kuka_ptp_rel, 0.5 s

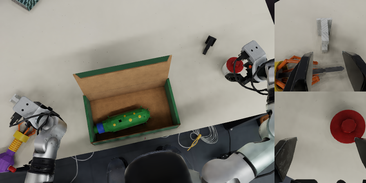R joints -58 -81 51 43 51 43 64, 300 -349 96, 41 31 -86, 32 -93 -19, 80. L joints -29 61 -20 -4 -95 19 69, 338 329 71, 59 54 -60, 67 -74 -1, 39. Camera 76 37 933, 27 -6 -96, -23 -97 0

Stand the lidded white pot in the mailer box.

R: PTP_REL {A1 10.96, A2 -0.25, A3 -16.26, A4 -13.13, A5 11.71, A6 11.37, A7 -30.38}
R: GRIP(80.1)
L: GRIP(40.4)
